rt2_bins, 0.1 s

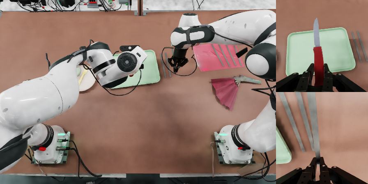R 425 -226 68, -41 5 -91, 3 -100 -6, 11. L 360 56 219, 45 0 -89, 1 -100 0, 27. Camera -97 12 1028, 36 1 -93, 0 -100 -1

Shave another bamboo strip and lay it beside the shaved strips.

0 128 128 124 127 126 129 255 128 128 128 128 128 128 255
